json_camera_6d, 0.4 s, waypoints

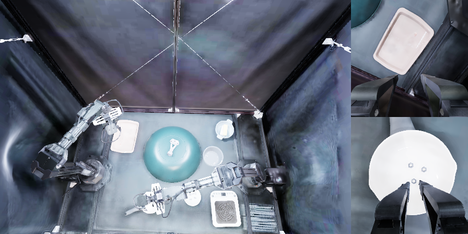R -124 473 1117, -37 48 80, -22 -88 42, 12. L -359 33 1121, -2 42 91, -89 41 -21, 36. Camera 1236, 2 -44 -90
{"right": {"position": [-0.124, 0.473, 1.117], "rotation": [-0.903, 0.024, -0.428, -0.225, -0.877, 0.424], "gripper": 0.012}, "left": {"position": [-0.359, 0.033, 1.121], "rotation": [0.460, 0.809, -0.366, -0.888, 0.410, -0.211], "gripper": 0.036}}

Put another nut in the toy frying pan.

{"right": {"position": [-0.118, 0.461, 1.097], "rotation": [-0.897, 0.020, -0.442, -0.227, -0.878, 0.422], "gripper": 0.011}, "left": {"position": [-0.359, 0.033, 1.121], "rotation": [0.460, 0.809, -0.365, -0.887, 0.410, -0.211], "gripper": 0.036}}
